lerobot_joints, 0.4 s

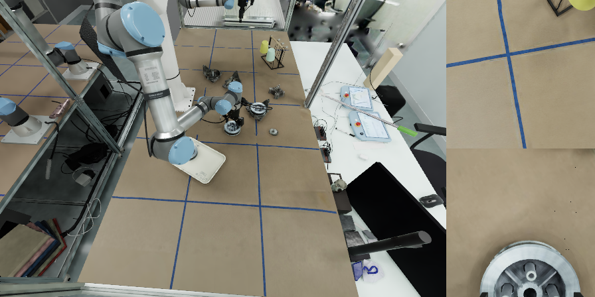R joints 36 -71 101 -82 113 5, 433 -277 43, 0 0 -100, 84 -55 0, 88. L joints -90 -87 -104 -82 -135 7, 476 779 256, 1 1 -100, -18 -98 -1, 87. Camera 406 -1131 1004, -2 57 -82, 100 5 1
{"right_j1.pos": 36.5, "right_j2.pos": -71.0, "right_j3.pos": 101.0, "right_j4.pos": -82.4, "right_j5.pos": 113.3, "right_j6.pos": 4.8, "right_grip.pos": 100, "left_j1.pos": -89.6, "left_j2.pos": -87.2, "left_j3.pos": -103.9, "left_j4.pos": -82.1, "left_j5.pos": -134.8, "left_j6.pos": 6.7, "left_grip.pos": 99}

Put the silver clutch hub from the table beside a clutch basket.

{"right_j1.pos": 36.4, "right_j2.pos": -71.0, "right_j3.pos": 101.0, "right_j4.pos": -82.3, "right_j5.pos": 113.2, "right_j6.pos": 5.2, "right_grip.pos": 37, "left_j1.pos": -89.6, "left_j2.pos": -87.2, "left_j3.pos": -103.9, "left_j4.pos": -82.1, "left_j5.pos": -134.8, "left_j6.pos": 6.7, "left_grip.pos": 99}
